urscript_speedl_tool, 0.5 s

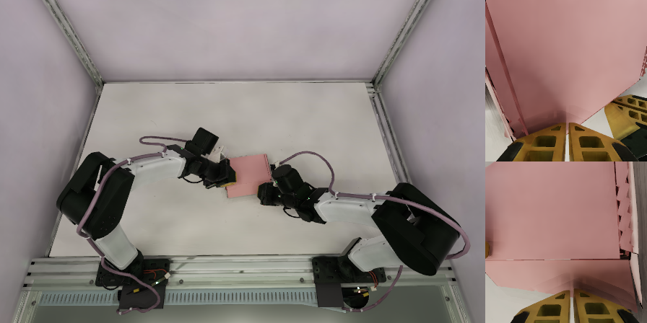R 62 821 351, -52 73 45, 85 52 14, 0. L -30 800 377, 64 77 3, 76 -64 4, 0. Camera 852, 0 87 49, 100 0 0

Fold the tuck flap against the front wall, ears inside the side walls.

speedl(in_tool([0.000, 0.000, -0.001, 0.00, -0.01, 0.00]), a=5) # right
rq_move(255) # right
speedl(in_tool([0.000, 0.000, 0.000, 0.00, 0.00, 0.00]), a=5) # left
rq_move(255) # left
